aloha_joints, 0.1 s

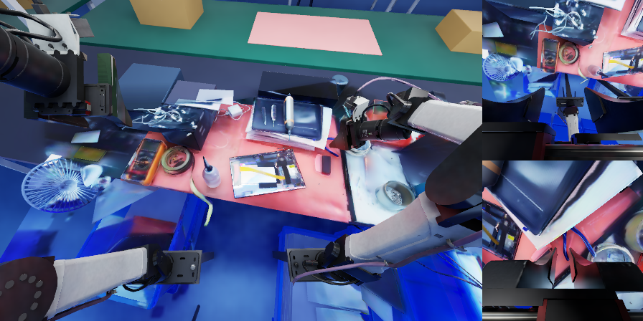R joints -29 108 74 -39 -39 -50, 375 -338 56, 50 45 -74, 51 -85 -16, 26. L joints 12 86 110 -88 6 10, 273 277 299, 46 0 -89, 0 -100 1, 87. Camera 44 5 542, 48 0 -88, -2 -100 -1
[0.212, 1.497, 1.924, -1.531, 0.098, 0.178, 1.00, -0.504, 1.881, 1.284, -0.674, -0.686, -0.873, 0.30]

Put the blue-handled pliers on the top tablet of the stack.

[0.212, 1.497, 1.924, -1.531, 0.098, 0.178, 1.00, -0.503, 1.907, 1.246, -0.604, -0.678, -0.875, 0.30]
